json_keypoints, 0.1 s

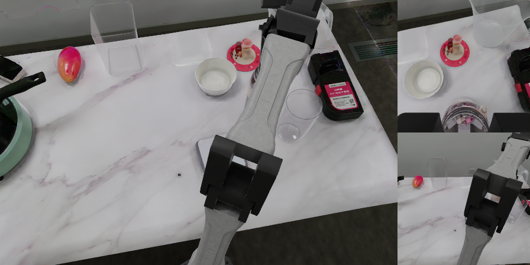R 319 -372 193, 48 -31 -82, -54 -84 0, 17. Camera -7 -1 804, 39 -22 -89, -49 -87 0
{"arm": {"points": [261.1, -335.6, 291.0, 329.1, -356.5, 192.5, 309.0, -388.1, 192.5]}}

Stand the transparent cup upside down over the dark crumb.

{"arm": {"points": [259.7, -333.9, 300.0, 327.5, -353.5, 201.0, 306.7, -386.4, 200.9]}}
